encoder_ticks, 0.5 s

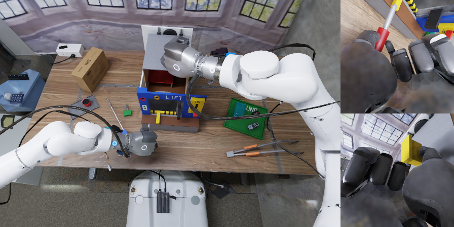R joints 1 -49 -34 -124 -83 56 16, 585 -12 441, 93 1 -37, -6 -98 -18, 18, tips -50 -147 236, -47 -173 236, -21 -141 139, -5 -146 136, 10 -156 126. L joints 26 75 45 -133 87 -45 8, 391 96 141, 63 -5 -78, -8 -100 0, 16, tips -43 150 225, -44 177 225, -19 147 133, 2 149 132, 19 156 121. Camera 150 12 880, 44 -1 -90, 1 -100 2
2061,1486,1666,640,1102,2681,2235,18,-50,-147,236,-47,-173,236,-21,-141,139,-5,-146,136,10,-156,126,2345,2900,2566,538,3042,1541,2144,16,-43,150,225,-44,177,225,-19,147,133,2,149,132,19,156,121

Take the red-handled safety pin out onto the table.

1996,1471,1653,616,1028,2636,2199,0,-50,-147,236,-47,-172,235,-21,-141,139,-5,-146,136,10,-156,126,2419,2865,2615,545,3155,1593,2153,0,-43,150,225,-44,177,225,-19,147,133,2,149,132,19,156,121
